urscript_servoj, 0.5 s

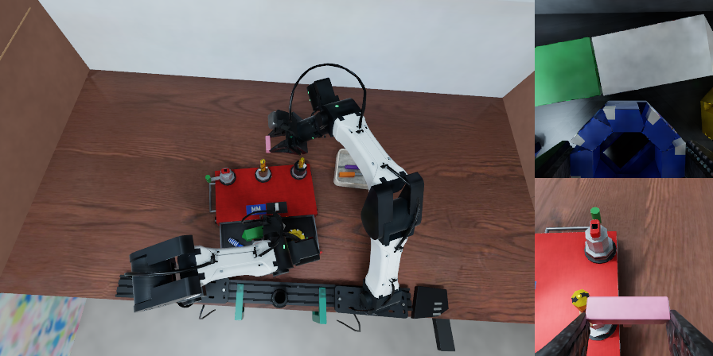R joints 22 122 109 -56 -50 -66, 396 52 198, -7 80 -60, 99 11 2, 45. L joints -73 88 45 -44 -19 -80, 133 39 51, 33 6 -94, 17 -99 -1, 54. Camera -15 52 931, 38 1 -92, 7 -100 1
servoj([0.3923, 2.1316, 1.9005, -0.9784, -0.8796, -1.1471]) # right
rq_move(138) # right
servoj([-1.2761, 1.5370, 0.7925, -0.7739, -0.3330, -1.3986]) # left
rq_move(115) # left

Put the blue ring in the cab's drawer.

rq_move(255) # right
servoj([-1.2792, 1.5680, 0.7520, -0.6907, -0.3399, -1.4142]) # left
rq_move(220) # left
